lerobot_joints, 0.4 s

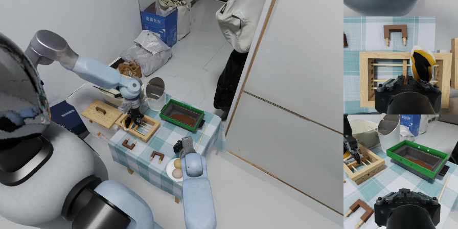R joints -54 43 -2 106 36 -33 -11, 483 -118 61, 56 53 -64, 68 -73 0, 1. L joints -36 -62 101 -86 17 -27 46, 473 144 25, 0 1 -100, 1 100 1, 10. Camera -26 -387 1001, 53 33 -78, 52 -86 0
{"right_j1.pos": -53.6, "right_j2.pos": 42.5, "right_j3.pos": -1.5, "right_j4.pos": 106.4, "right_j5.pos": 35.6, "right_j6.pos": -32.5, "right_j7.pos": -10.9, "right_grip.pos": 1, "left_j1.pos": -35.7, "left_j2.pos": -62.0, "left_j3.pos": 100.6, "left_j4.pos": -85.7, "left_j5.pos": 16.7, "left_j6.pos": -27.1, "left_j7.pos": 45.7, "left_grip.pos": 9}

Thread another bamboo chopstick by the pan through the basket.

{"right_j1.pos": -63.6, "right_j2.pos": 45.6, "right_j3.pos": 5.0, "right_j4.pos": 112.6, "right_j5.pos": 42.2, "right_j6.pos": -34.9, "right_j7.pos": 9.1, "right_grip.pos": 1, "left_j1.pos": -35.7, "left_j2.pos": -62.0, "left_j3.pos": 100.6, "left_j4.pos": -85.7, "left_j5.pos": 16.7, "left_j6.pos": -27.1, "left_j7.pos": 45.7, "left_grip.pos": 0}
